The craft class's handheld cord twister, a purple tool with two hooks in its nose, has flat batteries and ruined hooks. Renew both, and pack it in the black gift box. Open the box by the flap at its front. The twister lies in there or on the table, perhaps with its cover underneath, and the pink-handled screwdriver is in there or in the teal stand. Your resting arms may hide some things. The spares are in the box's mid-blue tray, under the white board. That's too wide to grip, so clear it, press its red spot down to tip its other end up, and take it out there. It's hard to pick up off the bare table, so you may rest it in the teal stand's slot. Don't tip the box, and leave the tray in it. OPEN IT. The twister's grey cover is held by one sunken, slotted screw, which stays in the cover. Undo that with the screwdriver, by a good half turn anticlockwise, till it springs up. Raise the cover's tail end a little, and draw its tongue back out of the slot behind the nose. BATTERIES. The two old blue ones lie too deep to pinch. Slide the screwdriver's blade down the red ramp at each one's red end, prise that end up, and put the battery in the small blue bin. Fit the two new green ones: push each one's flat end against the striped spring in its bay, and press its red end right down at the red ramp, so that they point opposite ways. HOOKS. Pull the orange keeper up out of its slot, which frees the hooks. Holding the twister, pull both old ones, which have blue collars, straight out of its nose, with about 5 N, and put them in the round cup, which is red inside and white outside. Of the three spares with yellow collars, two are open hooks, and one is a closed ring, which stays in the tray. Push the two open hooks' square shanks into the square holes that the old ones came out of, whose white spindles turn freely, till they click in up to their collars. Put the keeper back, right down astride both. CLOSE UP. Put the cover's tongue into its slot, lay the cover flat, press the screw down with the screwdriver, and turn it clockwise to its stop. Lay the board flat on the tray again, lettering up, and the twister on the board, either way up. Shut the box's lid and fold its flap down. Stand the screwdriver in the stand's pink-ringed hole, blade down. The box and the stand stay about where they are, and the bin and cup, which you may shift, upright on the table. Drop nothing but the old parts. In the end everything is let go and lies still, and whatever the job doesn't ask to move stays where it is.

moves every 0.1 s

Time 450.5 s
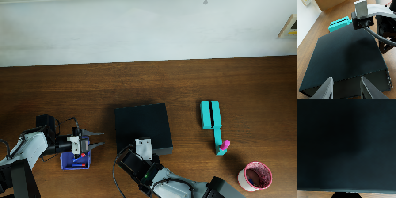C562 R492730311490585552599502516000 L461703320593527524512540409028

R507501509505502496500
R507501508505503497500
R507500507504503497500
R506500505503502498500
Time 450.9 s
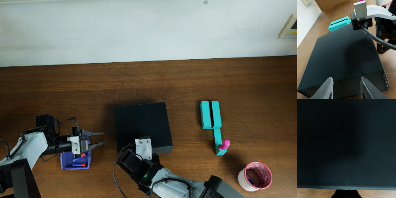C562 R492730312491583555599500515000 L461703320593527524512540409028

R505500503
R504500502
R503500501
R502500501
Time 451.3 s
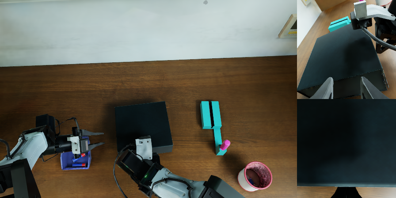C562 R493730313493582556599499514000 L461703320593527524512540409028

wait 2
R503494487499501500540
R504489476499501500540
R500485470499500502534
R491465466499498506511
